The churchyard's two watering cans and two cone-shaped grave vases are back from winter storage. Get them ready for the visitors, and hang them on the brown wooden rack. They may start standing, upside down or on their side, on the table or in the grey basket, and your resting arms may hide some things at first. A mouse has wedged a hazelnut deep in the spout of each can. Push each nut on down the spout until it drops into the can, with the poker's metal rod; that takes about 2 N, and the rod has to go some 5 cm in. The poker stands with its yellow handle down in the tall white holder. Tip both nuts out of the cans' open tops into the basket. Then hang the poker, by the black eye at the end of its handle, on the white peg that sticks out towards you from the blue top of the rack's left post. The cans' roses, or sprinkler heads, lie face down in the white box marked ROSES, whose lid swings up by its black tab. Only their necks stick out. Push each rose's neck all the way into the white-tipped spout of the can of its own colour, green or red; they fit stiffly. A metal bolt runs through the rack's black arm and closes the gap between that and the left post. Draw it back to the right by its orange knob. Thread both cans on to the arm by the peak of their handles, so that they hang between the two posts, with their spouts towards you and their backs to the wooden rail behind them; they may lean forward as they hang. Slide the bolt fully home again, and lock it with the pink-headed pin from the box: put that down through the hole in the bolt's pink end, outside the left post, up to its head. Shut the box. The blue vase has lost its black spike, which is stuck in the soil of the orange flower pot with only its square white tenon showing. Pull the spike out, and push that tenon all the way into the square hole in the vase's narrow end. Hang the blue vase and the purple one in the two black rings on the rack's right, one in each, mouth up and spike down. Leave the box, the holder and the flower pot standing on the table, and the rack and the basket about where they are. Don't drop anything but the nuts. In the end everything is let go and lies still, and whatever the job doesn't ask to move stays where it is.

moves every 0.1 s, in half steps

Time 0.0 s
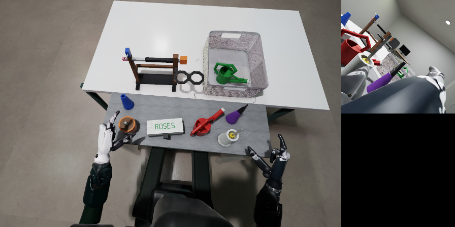C568 R585638275447486583563427528097e583676172 L457636293578509562463427557095e423665193

R511484516496490499500 L513500506490496500465
R521472531490480500500 L525498514482492499465
R525462551487476494460 L544496511481490505486
R516458562484474490460 L552498508482488511500
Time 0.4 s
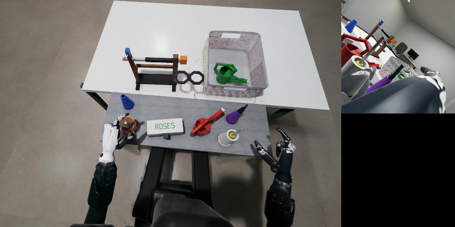C568 R588633281435491576558430541067e595673179 L462639296573521565462434565060e428667194

R509466553489480492471 L543496503487492508500
R505468556488484490491 L548494494496496513500
R499472565485482492500 L555502489500496522500e575522500
R497468565485482492500 L559502486499498518500e592522493
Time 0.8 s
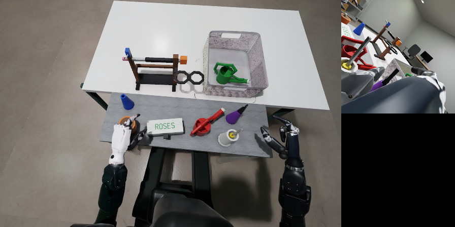C568 R588627292426501567549432554047e609668192 L472640295566535566469432567060e437670194

R491468568486484490500 L558500484506498513500
R483474572484486490500 L559500478513498516500
R478474575484486490500 L563506473513500518500
R471476572485488492500 L554518473514500514500
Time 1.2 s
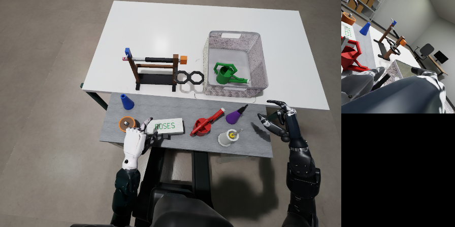C568 R584623305420512559538435566047e617661209 L483640291561537570478422559060e449671191

R467480570485492492500 L549526476518500511500e540490457
R460484567485492492500 L545534476518500511500e532488458
R456488566485492492500 L533540478518496509500
R454490564485494494500 L523546482517492507500
